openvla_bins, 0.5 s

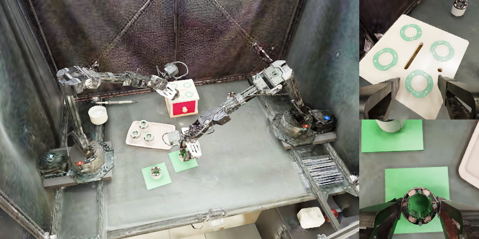R 17 157 1203, -38 69 62, -29 -72 63, 45. L -26 -128 1323, 51 13 85, 67 56 -49, 52. Camera 1040, 0 -66 -75

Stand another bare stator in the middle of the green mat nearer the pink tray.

128 132 132 128 128 128 151 128 128 128 128 127 128 255
